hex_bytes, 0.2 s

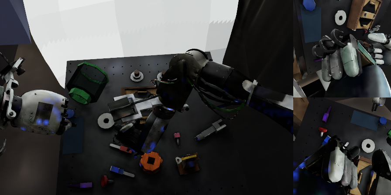R -73 579 272, -47 69 56, -4 -64 76, 28, tips 41 97 66, 43 44 72, 23 74 2, 36 73 -13, 47 71 -29. L -248 583 275, -15 99 -1, 99 15 6, 52, tips 34 -110 79, 31 -32 82, 25 -73 17, 41 -70 5, 56 -67 -8. Camera 690, 0 86 50, 100 0 0

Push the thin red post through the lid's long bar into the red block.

8037F47EA86879D8A9A558008008008008008008008008008008008008008008008008008008008008007AB800800800800800800800800800800800800800800800
